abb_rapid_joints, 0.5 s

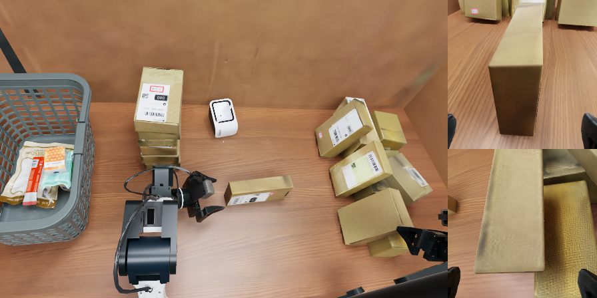R joints -77 82 65 -82 -48 -73, 169 -427 191, 70 23 -67, -2 -94 -33, 86. L joints -2 109 44 13 69 49, 340 77 83, 18 -95 -26, -98 -19 1, 88. Camera -17 198 921, 52 -16 -84, -9 -99 13
T_ROB_R: MoveAbsJ [-76.9,82.0,65.2,-81.9,-48.5,-72.5], vmax, fine, tool0;
T_ROB_R: g_MoveTo 85.7;
T_ROB_L: MoveAbsJ [-1.5,108.8,44.2,12.6,69.4,49.5], vmax, fine, tool0;
T_ROB_L: g_MoveTo 88.0;

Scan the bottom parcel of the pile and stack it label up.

T_ROB_R: MoveAbsJ [-76.8,80.9,63.6,-81.1,-48.8,-71.1], vmax, fine, tool0;
T_ROB_R: g_MoveTo 86.6;
T_ROB_L: MoveAbsJ [-1.5,108.6,43.7,12.6,69.4,49.6], vmax, fine, tool0;
T_ROB_L: g_MoveTo 88.4;
